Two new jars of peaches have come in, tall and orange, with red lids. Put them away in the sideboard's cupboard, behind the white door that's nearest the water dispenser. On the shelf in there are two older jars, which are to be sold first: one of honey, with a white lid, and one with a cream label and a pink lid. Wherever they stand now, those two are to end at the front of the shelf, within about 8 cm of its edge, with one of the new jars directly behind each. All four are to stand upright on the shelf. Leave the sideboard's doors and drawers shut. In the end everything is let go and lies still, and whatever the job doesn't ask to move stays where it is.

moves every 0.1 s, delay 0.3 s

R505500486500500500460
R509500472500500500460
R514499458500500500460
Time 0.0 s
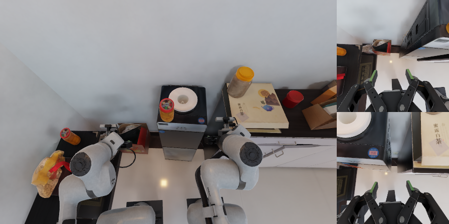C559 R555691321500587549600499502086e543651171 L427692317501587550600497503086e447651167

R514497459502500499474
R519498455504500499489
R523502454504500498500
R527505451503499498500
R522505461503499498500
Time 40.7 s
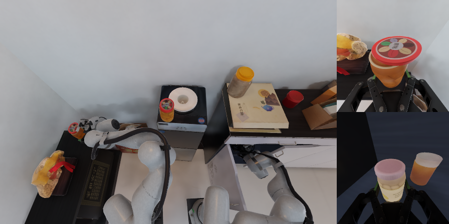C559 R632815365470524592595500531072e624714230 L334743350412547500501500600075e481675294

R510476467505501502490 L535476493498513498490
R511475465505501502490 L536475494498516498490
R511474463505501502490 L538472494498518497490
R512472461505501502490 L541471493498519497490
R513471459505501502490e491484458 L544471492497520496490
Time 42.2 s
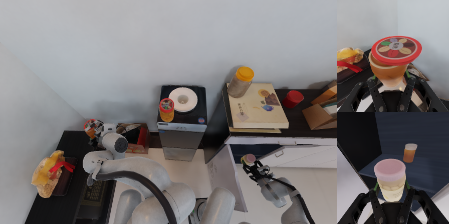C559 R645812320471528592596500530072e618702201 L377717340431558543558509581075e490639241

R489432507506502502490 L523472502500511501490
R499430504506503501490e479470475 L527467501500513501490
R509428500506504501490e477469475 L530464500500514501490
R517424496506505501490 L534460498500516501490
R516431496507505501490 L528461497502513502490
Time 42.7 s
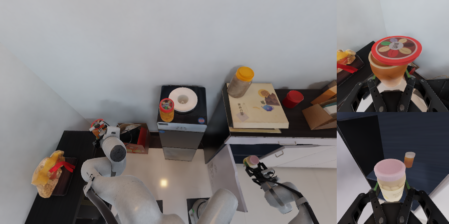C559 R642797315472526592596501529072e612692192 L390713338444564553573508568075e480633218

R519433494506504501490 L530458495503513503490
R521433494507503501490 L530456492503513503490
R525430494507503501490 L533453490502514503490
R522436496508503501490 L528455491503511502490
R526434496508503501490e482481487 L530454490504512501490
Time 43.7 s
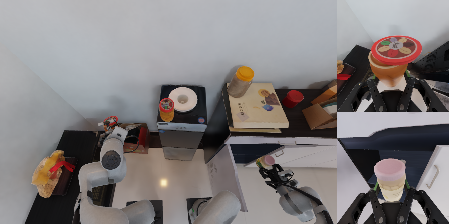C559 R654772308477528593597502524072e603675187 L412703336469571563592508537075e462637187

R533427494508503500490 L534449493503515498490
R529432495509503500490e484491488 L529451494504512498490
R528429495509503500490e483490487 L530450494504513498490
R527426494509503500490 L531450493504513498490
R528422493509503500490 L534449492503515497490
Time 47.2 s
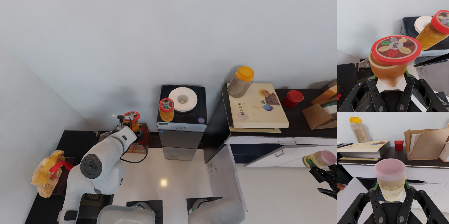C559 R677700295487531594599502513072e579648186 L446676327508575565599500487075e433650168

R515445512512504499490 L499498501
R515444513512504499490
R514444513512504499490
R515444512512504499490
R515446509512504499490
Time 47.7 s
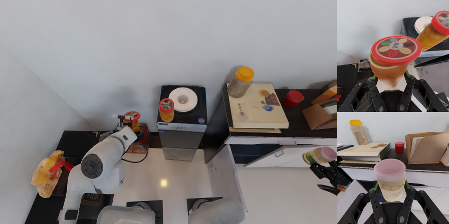C559 R676697299487531594599502513072e580648187 L446676328508575566599500487075e433650168

R515447507512504499490
R515448505512504498490
R515448504512504498490
R515448504512504499490
R515448504512503499490
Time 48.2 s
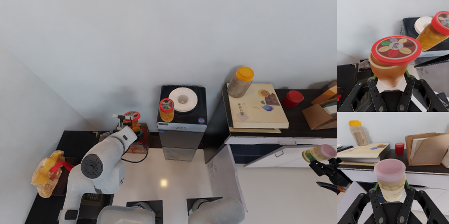C559 R676696301487531594599503513072e580647188 L446676328508575566599500487075e433650168

R513453502511503498490
R510464500509502499490
R505480497507501500490
R500493497504500501490
R497501497503499501490
R496502499503498501490
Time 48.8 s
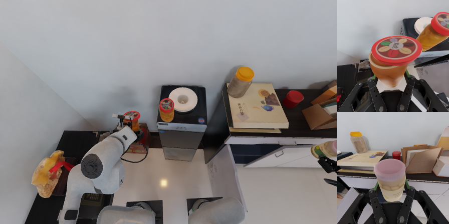C559 R680684303491524597600500509072e580646188 L446676328508575566599500487075e433650168

R496503501
R497503501
R498503502
R499502502
R499502503
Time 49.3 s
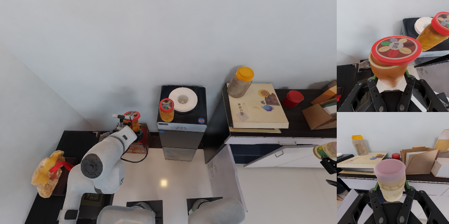C559 R680682302491521597600500509072e579647187 L446676328508575566599500488075e434650169

R500502503
R500502503
R501501502
R501501501
R502501500
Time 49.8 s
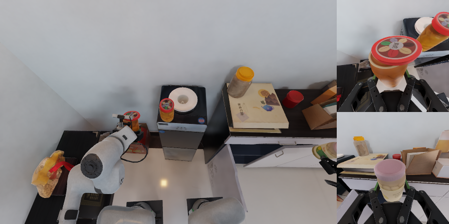C559 R680683302490519598599500510072e580648186 L446676328508575566599500488075e434650169

R502501499
R502501499
R502501499
R502501499
R501501499
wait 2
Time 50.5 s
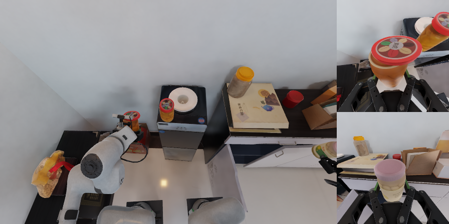C559 R680683302490519598599500510072e580648186 L446676328508575566599500488075e434650169

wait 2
R499502514
R498505529
R496506537
R494508546
R493509549
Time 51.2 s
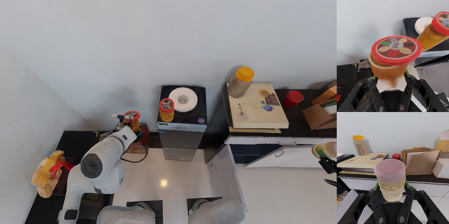C559 R680683303490520597599500510072e581648187 L446676328508575566599500488075e434650169

R494508543
R494507543
R494506542
R496505537502502501490
R496504532e514506509
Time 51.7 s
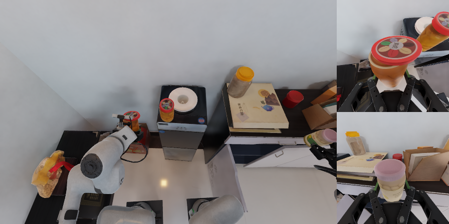C559 R679686319489523597599499511072e587649192 L446676328508575566599500488075e434650169

R497503527e513507507
R498503521
R498503517503501501490
R499504513504500502490
R500504510504500502490
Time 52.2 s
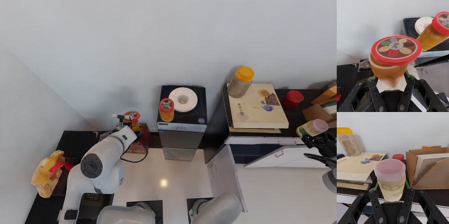C559 R677689333490524597599499510072e592649198 L446676328508575566599500488075e434650169

R501504508504500501490
R502503506504501501490
R502503505504501500490
R501503504505501500490
R501504504505500500490
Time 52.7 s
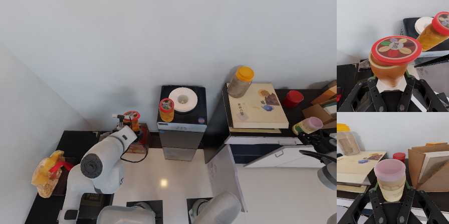C559 R676692337490525596599500510072e594650200 L446676328508575566599500488075e434650169

R500505504504500500490
R500503503504500500490
R500503503503500500490
R500503503503501500490
R500503503503501500490
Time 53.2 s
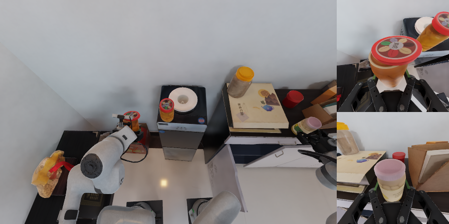C559 R676694338490524597599500510072e595651200 L446676328508575566599500488075e434650169

R500503502503501500490
R500503502503500500490
R499503501
R499503501
R499504500
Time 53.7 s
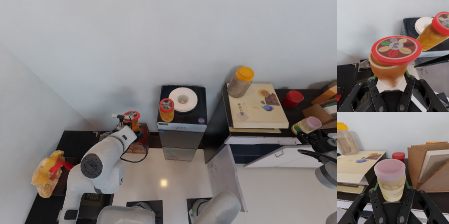C559 R677694338490523597600500510072e596652200 L446676328508575566599500488075e434650169

R499504500
R499504500
R499504500
R499504499
R499504499
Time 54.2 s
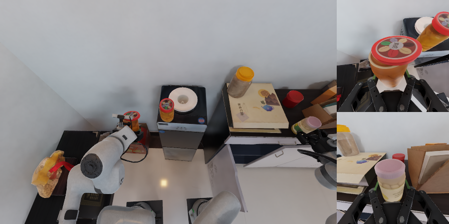C559 R677694338490520597599499510072e597654199 L446676328508575566599500488075e434650169

R499504499
R499504499
R499504499499500500515
R499504499499500500515
R499504499499500500515
R499504499499500500511
R499504499
R499504499
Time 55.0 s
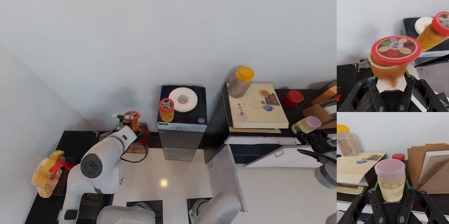C559 R677694339490520597599499510080e597654199 L446676328508575566599500488075e434650169

R499504499
R499504499
R499503499
R499502499
hold
R501499487
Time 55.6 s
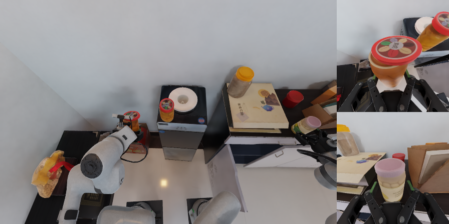C559 R677694339490520597599500510086e597654199 L446676328508575566599500488075e434650169

R503497475
R504496463
R502494454
R497493449
R491493447497498499500
R489496461496498499500
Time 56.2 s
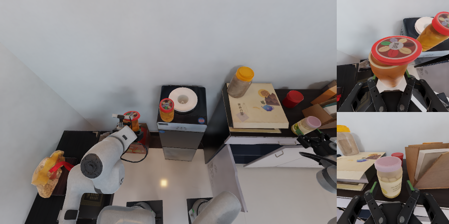C559 R679694333491519598600500509086e595654196 L446676328508575566599500488075e434650169

R474496472496496499500e474492481
R461497481495493499500e473492482
R449496485496492500500
R458497487496493501500
R458497486496494502500
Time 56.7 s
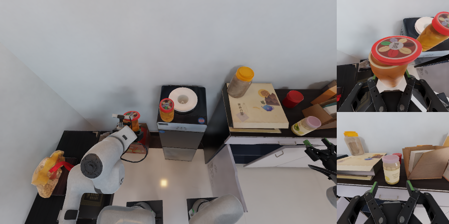C559 R677691318491517598600499510086e588653188 L446676328508575566599500488075e434650169

R455497486496493502500
R450496487496492502500
R458498489496494502500
R457498488496494502500
R454498487496493502500
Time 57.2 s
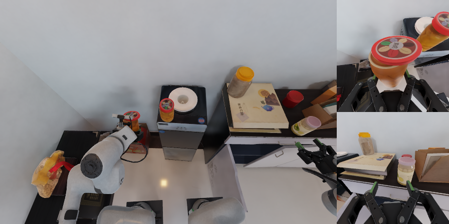C559 R663688316483517597598498518086e580651183 L446676328508575566599500488075e434650169

R449497486497492502500
R458498488497494502500e477506482
R457496487497494502500e476509479
R454493487498493503500
R448489486500492503500
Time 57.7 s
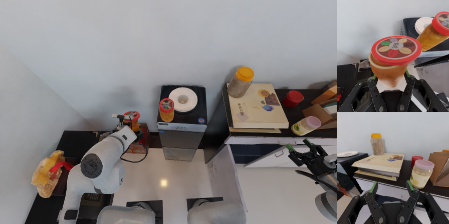C559 R648686314476519595597497525086e571649180 L446676328508575566599500488075e434650169

R457490486500494503500
R455489485500494503500
R452489484500493503500
R446488484500492503500
R455490486500494503500
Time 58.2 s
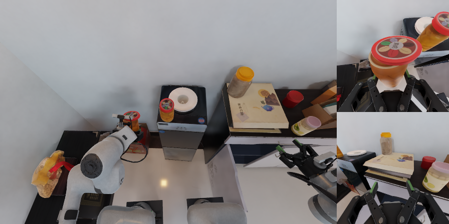C559 R634684312469521593595498532086e563649176 L446676328508575566599500488075e434650169

R454490485500494502500
R452490485500493502500
R446489485500492503500e474528473
R456491486499494503500e479526476
R454491487499494503500
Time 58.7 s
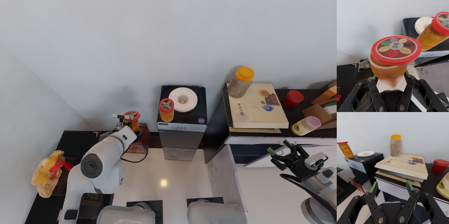C559 R620681310462520590592498539086e555651172 L446676328508575566599500488075e434650169

R452491487500494502500
R446490487499493502500
R455493488499494502500
R454493489499494502500
R452493490499494502500
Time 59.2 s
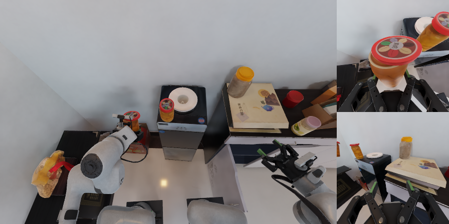C559 R605678308455518587589498546086e548655168 L446676328508575566599500488075e434650169

R447492491498493503500
R456493492498494503500
R455492493499494503500
R453491495499494503500
R448490497499493504500
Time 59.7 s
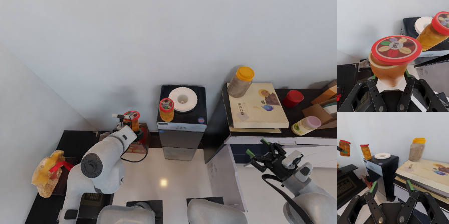C559 R589676308448519583584497554086e543660164 L446676328508575566599500488075e434650169

R457490496499495504500
R456490498500495504500
R454489500500494504500
R449489502500493504500
R457490502499495504500
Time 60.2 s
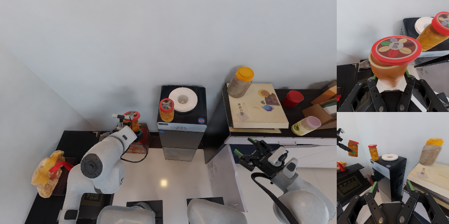C559 R575674309441520578579497561086e540664162 L446676328508575566599500488075e434650169

R456490505499494504500
R455488509500494505500
R451488512500493505500
R459490510500494504500
R459490512499494504500
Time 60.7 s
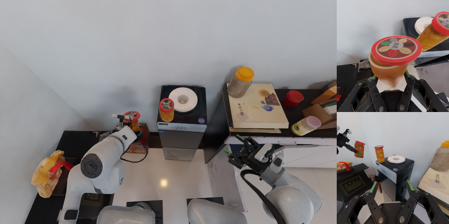C559 R560673311435519574575497566086e539666161 L446676328508575566599500488075e434650169

R458489514499493505500e527498503
R454489517499493505500e531492507
R463492514499494503500
R465496518498494502500
R465497522498493502500
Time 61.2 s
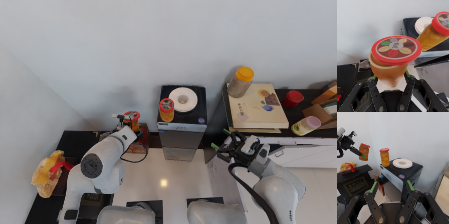C559 R546670317429517568569497572086e547665161 L446676328508575566599500488075e434650169

R461498527498493502500
R468500524498493501500
R467499527497493501500
R467496529498493501500e525459539
R466493532498493501500e523456544
